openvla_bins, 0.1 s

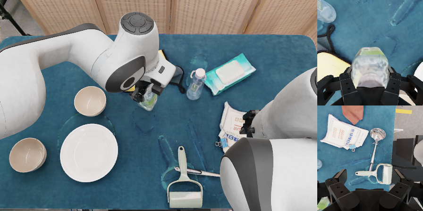R 211 109 567, 1 39 92, 2 92 -39, 85. L -42 -50 791, 0 37 93, -49 81 -32, 55. Camera 874, 0 -36 -93

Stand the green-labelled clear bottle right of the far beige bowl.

128 128 128 128 128 128 255 127 128 128 128 127 126 46
